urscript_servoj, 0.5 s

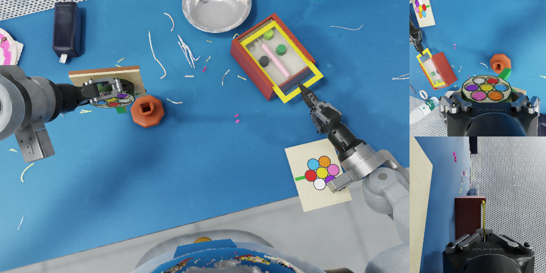R joints -90 44 10 87 -61 9 39, 429 -267 63, 89 45 0, 0 1 100, 3. L joints 41 -23 3 -126 35 -34 59, 414 136 211, 33 -47 -82, 3 87 -48, 90. Camera 80 2 1021, 27 -4 -96, -13 -99 0
servoj([-1.5660, 0.7679, 0.1731, 1.5171, -1.0566, 0.1631, 0.6874]) # right
rq_move(247) # right
servoj([0.7154, -0.3961, 0.0488, -2.2004, 0.6032, -0.5890, 1.0264]) # left
rq_move(30) # left

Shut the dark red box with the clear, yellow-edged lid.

servoj([-1.5428, 0.7706, 0.1639, 1.5082, -1.0578, 0.1716, 0.6775]) # right
rq_move(255) # right
rq_move(131) # left
